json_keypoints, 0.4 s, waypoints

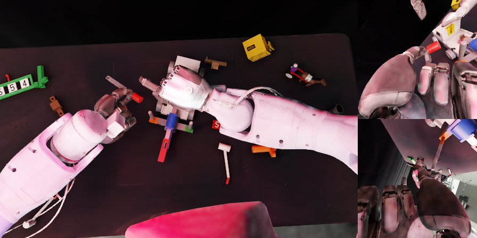R 489 63 191, 48 58 -66, -52 -42 -75, 35, tips -54 -66 200, -49 -110 200, -28 -75 101, -8 -76 93, 11 -84 84. L 494 125 146, 69 -70 -18, -29 -5 -96, 4, tips -42 89 189, -42 100 188, -28 79 97, -7 80 91, 12 87 82. Camera 240 24 946, 20 -2 -98, -11 -99 0
{"right": {"points": [431.3, -6.1, 269.7, 503.3, 74.8, 211.1, 474.8, 51.5, 169.9], "thumb": [-53.6, -66.2, 199.9], "index": [-49.3, -110.4, 200.3], "middle": [-28.2, -74.6, 100.9], "ring": [-8.3, -75.7, 92.6], "little": [11.3, -83.9, 83.7]}, "left": {"points": [411.5, 209.2, 167.4, 490.8, 124.3, 134.9, 497.8, 125.4, 158.0], "thumb": [-42.0, 88.7, 189.4], "index": [-41.9, 100.1, 188.3], "middle": [-27.7, 78.8, 96.6], "ring": [-6.9, 80.2, 90.7], "little": [12.4, 86.7, 82.2]}}

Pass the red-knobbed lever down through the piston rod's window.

{"right": {"points": [431.5, -6.2, 269.7, 503.9, 75.0, 211.7, 474.4, 50.9, 169.2]}, "left": {"points": [418.6, 197.4, 164.6, 499.1, 111.3, 139.5, 506.4, 115.3, 157.7], "thumb": [-42.1, 88.6, 189.5], "middle": [-27.8, 78.9, 96.4], "ring": [-6.9, 80.1, 90.8]}}
